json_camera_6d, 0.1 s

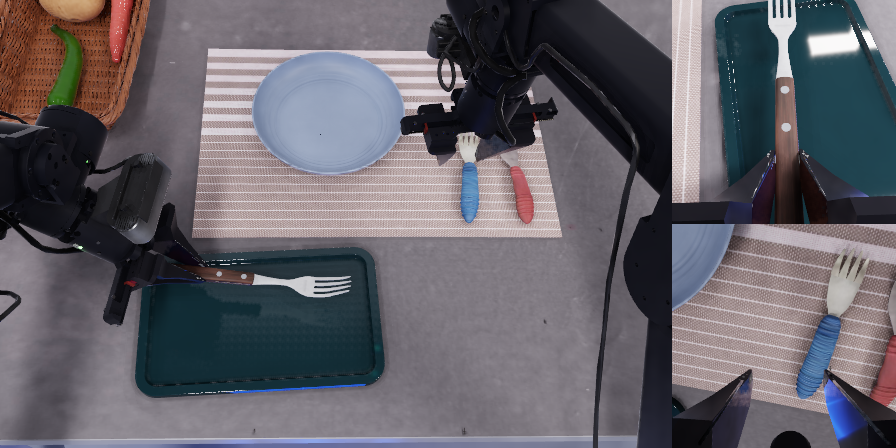R 145 -79 753, -11 43 90, 98 -12 17, 46. L -152 51 697, 67 42 60, -10 86 -50, 15. Camera 699, 3 -47 -88
{"right": {"position": [0.145, -0.079, 0.753], "rotation": [-0.179, -0.895, 0.408, 0.978, -0.118, 0.172], "gripper": 0.046}, "left": {"position": [-0.152, 0.051, 0.697], "rotation": [0.732, -0.277, -0.623, -0.096, 0.863, -0.496], "gripper": 0.015}}

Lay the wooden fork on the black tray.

{"right": {"position": [0.158, -0.078, 0.763], "rotation": [-0.045, -0.867, 0.497, 0.997, -0.010, 0.073], "gripper": 0.046}, "left": {"position": [-0.158, 0.047, 0.699], "rotation": [0.728, -0.322, -0.605, -0.010, 0.878, -0.479], "gripper": 0.000}}
